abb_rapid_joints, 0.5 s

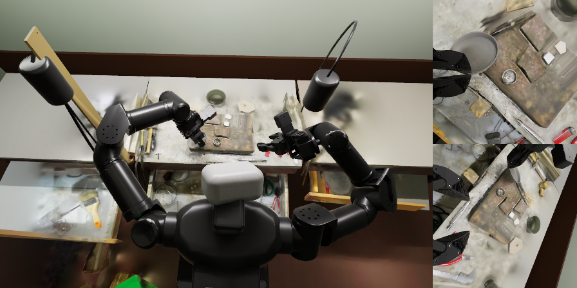R joints -55 -62 27 -126 -142 72 -61, 415 -156 240, 53 38 -76, 59 -81 1, 58. L joints 60 143 62 -98 127 64 19, 456 134 116, 16 -14 -98, -73 -69 -2, 4. Camera -132 16 1151, 50 3 -87, 5 -100 -1
T_ROB_R: MoveAbsJ [-55.4,-61.9,26.7,-125.9,-141.6,72.4,-60.9], vmax, fine, tool0;
T_ROB_R: g_MoveTo 58.4;
T_ROB_L: MoveAbsJ [60.1,142.6,62.3,-97.6,126.5,63.8,18.8], vmax, fine, tool0;
T_ROB_L: g_MoveTo 4.0;

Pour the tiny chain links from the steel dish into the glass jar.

T_ROB_R: g_MoveTo 59.6;
T_ROB_L: MoveAbsJ [55.9,138.6,52.2,-113.4,112.7,66.7,31.9], vmax, fine, tool0;
T_ROB_L: g_MoveTo 0.0;
